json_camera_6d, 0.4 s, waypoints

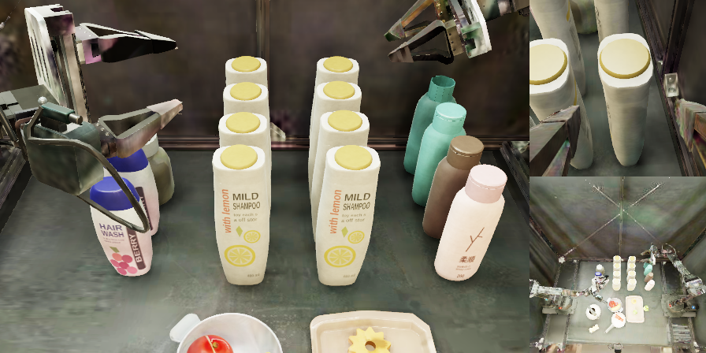R 178 -180 696, -90 27 34, 10 -64 76, 52. L -92 -93 479, 84 -27 47, 2 -85 -52, 52. Camera 577, -1 -75 -66
{"right": {"position": [0.178, -0.180, 0.696], "rotation": [-0.423, -0.720, -0.550, 0.099, -0.640, 0.762], "gripper": 0.052}, "left": {"position": [-0.092, -0.093, 0.479], "rotation": [-0.537, -0.450, 0.714, 0.020, -0.853, -0.522], "gripper": 0.052}}

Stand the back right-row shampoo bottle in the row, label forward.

{"right": {"position": [0.179, -0.179, 0.701], "rotation": [-0.430, -0.723, -0.540, 0.106, -0.635, 0.765], "gripper": 0.052}, "left": {"position": [-0.092, -0.093, 0.479], "rotation": [-0.538, -0.449, 0.713, 0.018, -0.852, -0.523], "gripper": 0.052}}
